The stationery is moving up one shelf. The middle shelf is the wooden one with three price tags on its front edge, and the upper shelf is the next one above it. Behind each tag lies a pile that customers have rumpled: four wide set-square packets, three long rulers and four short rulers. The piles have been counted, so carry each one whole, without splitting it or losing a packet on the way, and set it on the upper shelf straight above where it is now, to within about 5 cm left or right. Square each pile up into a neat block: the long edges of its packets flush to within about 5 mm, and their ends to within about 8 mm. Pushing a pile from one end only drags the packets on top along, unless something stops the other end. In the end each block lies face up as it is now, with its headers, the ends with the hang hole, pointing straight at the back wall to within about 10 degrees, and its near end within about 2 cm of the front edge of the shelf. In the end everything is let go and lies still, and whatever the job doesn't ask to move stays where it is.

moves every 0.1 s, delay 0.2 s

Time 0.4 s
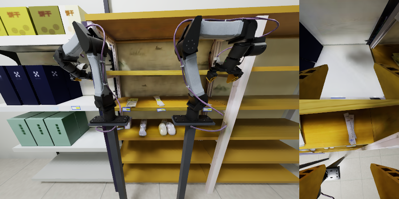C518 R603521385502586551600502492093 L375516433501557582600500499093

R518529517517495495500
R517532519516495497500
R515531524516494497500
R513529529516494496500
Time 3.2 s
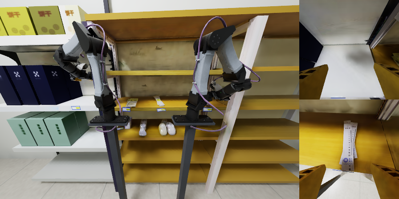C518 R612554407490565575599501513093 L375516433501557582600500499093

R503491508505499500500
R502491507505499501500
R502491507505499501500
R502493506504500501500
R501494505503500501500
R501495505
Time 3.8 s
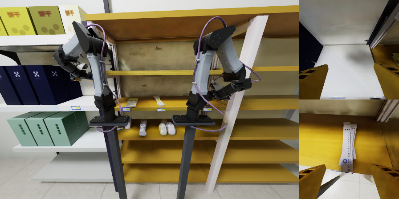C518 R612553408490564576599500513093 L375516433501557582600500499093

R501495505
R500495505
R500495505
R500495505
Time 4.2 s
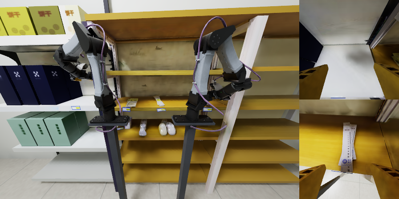C518 R612553408490564576599500513093 L375516433501557582600500499093

R500495505
R500495505
R500495504
R501496503
R501496503
R501496503
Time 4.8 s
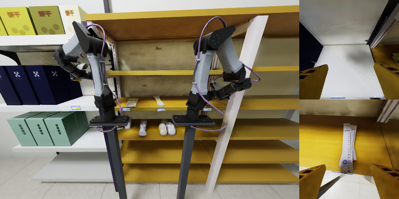C518 R612553409490563577599501513093 L375516433501557582600500499093

R501496503
R501496503
R501496502
R501497502
R500498501
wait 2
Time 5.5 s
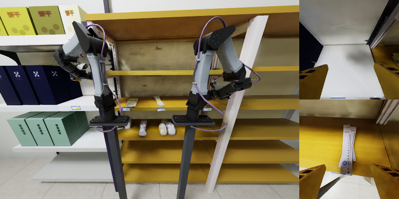C518 R613552409490562578599500513093 L375516433501557582600500499093

R499502509501502500500
R498505517502504501500
R496509522503505500500
R496512519503506500500
R499510516503506498500
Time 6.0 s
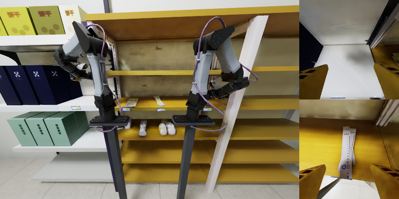C518 R612553414489561579599501512093 L375516433501557582600500499093

R504506513503506496500
R504506510502505496500
R504507507501504496500
R503508506500503496500
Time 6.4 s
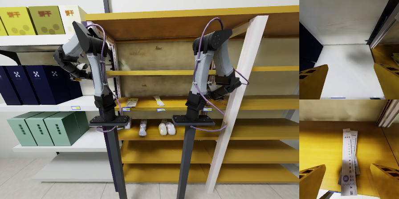C518 R610555419492558581600501509093 L375516433501557582600500499093

R502510505499503496500
R501513504498503497500
R501514502498503498500
R502513499497503498500
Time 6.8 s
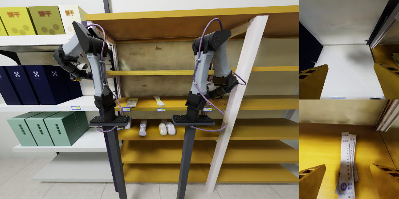C518 R611555422494556583600498509093 L375516433501557582600500499093

R502512497497503498500
R501511495497503498500
R500511495496502499500
R499511494496502499500
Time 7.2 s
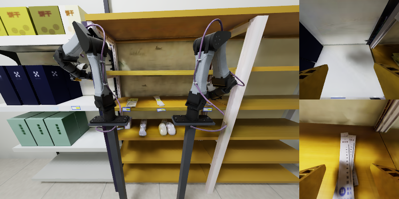C518 R611556424495555583600496508093 L375516433501557582600500499093

R499511495496502499500
R499511495496502499500
R499511495496502499500
R499511494496502499500
R499511494496502499500
R499509495497502500500
R500508496497502499500
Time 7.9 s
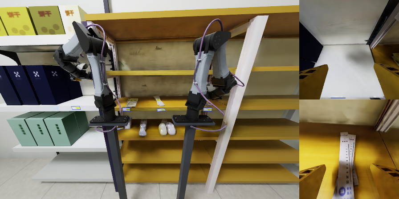C518 R611556423495556583600497508093 L375516433501557582600500499093

R500508496
R500508496
R499507497
R499507497
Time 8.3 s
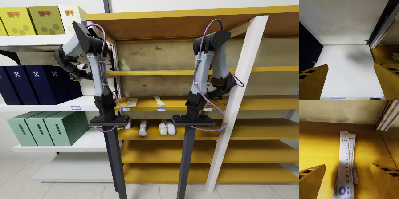C518 R611557423496556583600496507093 L375516433501557582600500499093

R499507497
R499507496
R499507496
R499505497
R501504498
R500504498
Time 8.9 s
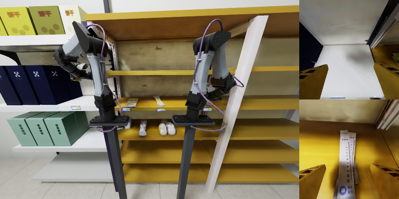C518 R611558423496557582600496507093 L375516433501557582600500499093

R500503498
R500504498
R500504498
R500504498
R500504498
R500504498
R500504498
R500503498
R500502498
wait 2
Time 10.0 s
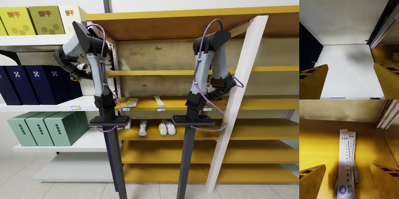C518 R611558422497558582600496506093 L375516433501557582600500499093

R500508500500500502500
R500514501499500503500
R499519501498500504500
R500519501499500504500
R500517501499500503500
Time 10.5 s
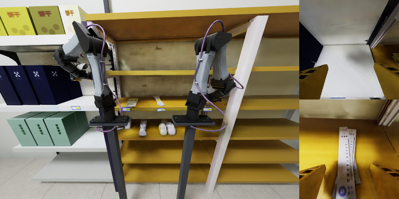C518 R611562422495559580600500506093 L375516433501557582600500499093

R501516501
R499515499498500504500
R497515497496501504500
R498515495494501503500
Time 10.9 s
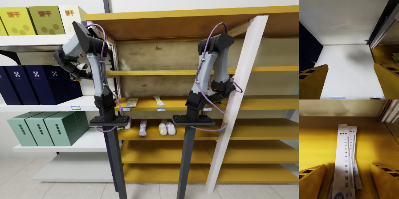C518 R612564424494555583600500508093 L375516433501557582600500499093

R498506494494502502500
R497498493494502501500
R498499493494502501500
R498499494495502501500
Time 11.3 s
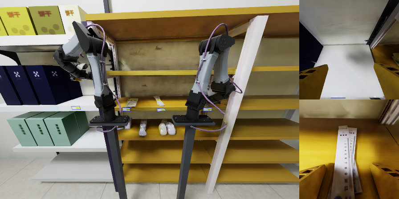C518 R612564424494556583600500508093 L375516433501557582600500499093

R498499496496501501500
R498499496497501501500
R498499496497501501500
R497499496497501501500
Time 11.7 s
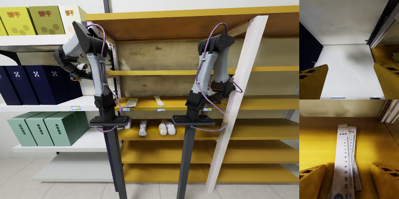C518 R612564424494557582600500507093 L375516433501557582600500499093

R498499496497501501500
R498499496497501501500
R498499496497501501500
R497499496497501501500
R498499496497501501500
R497499497
R497499498
R497499498
R497499498
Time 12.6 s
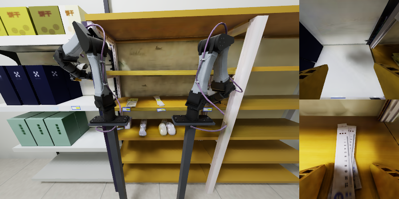C518 R612564423495558581600500506093 L375516433501557582600500499093

R497499498
R497499498
R497499498
R498499499
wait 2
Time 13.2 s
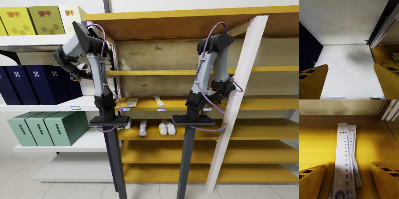C518 R611564423495559580600500506093 L375516433501557582600500499093

hold
R500500500500500500460
R500500500500500500460
R500500500500500500460
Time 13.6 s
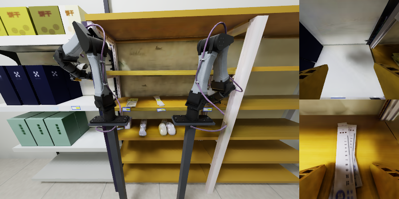C518 R611564423495559580600500506073 L375516433501557582600500499093

R501500500500500500460
R501500501500500500460
R501500501500500500466
R501500501500500500466
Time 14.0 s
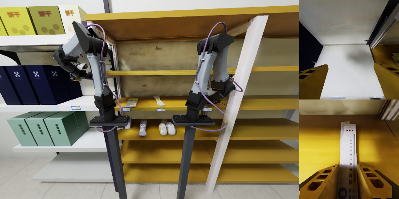C518 R611564423495560580600500506035 L375516433501557582600500499093

R501500501500500500466
R501490499502500500490
R501480497503500500490
R501469493505500500490
R504460492507500499490
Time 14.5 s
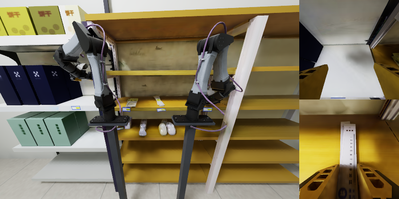C518 R610563422494561579600503506035 L375516433501557582600500499093

R503460483506502498490
R501462475506503497490
R495473472504507496490
R489484474503510497490
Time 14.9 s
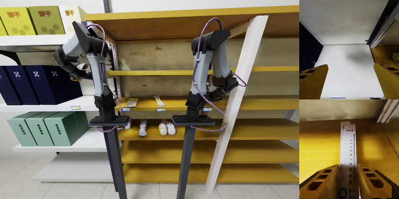C518 R610554416499560580600502500035 L375516433501557582600500499093

R486495484502506499490
R490498485500509500490
R498497485500513499490
R500496486500513499490
